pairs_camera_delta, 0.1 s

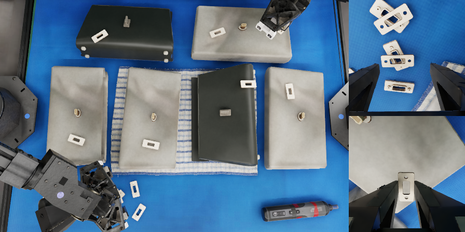R 251 -223 752, 3 22 98, 68 -72 14, 14. L -148 186 718, -1 19 98, -41 -89 17, 52. Camera 778, -1 -21 -98

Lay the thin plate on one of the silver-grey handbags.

R: position x=-3 y=+5 z=+17 rotation rx=-0.6 ry=+0.4 rz=-1.0 grip=-14 | L: position x=+3 y=+9 z=+13 rotation rx=-0.2 ry=+0.1 rz=-0.8 grip=+1
